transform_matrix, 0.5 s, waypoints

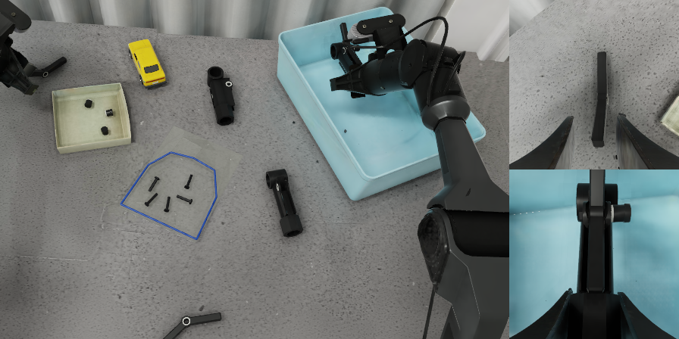R 564 -270 72, 54 14 -83, 25 -97 0, 30. L 571 309 66, 55 -20 -81, -60 -77 -21, 27. Camera 0 -3 714, 50 -10 -86, -2 -99 11
right matrix: 0.805 0.250 0.538 0.564 0.210 -0.968 0.136 -0.270 0.555 0.004 -0.832 0.072; gripper: 0.030
left matrix: 0.582 -0.601 0.547 0.571 -0.604 -0.770 -0.205 0.309 0.545 -0.211 -0.812 0.066; gripper: 0.027

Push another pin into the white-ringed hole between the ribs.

right matrix: 0.803 0.257 0.537 0.564 0.216 -0.966 0.140 -0.268 0.555 0.004 -0.832 0.032; gripper: 0.027
left matrix: 0.583 -0.601 0.546 0.571 -0.603 -0.771 -0.205 0.309 0.544 -0.210 -0.812 0.066
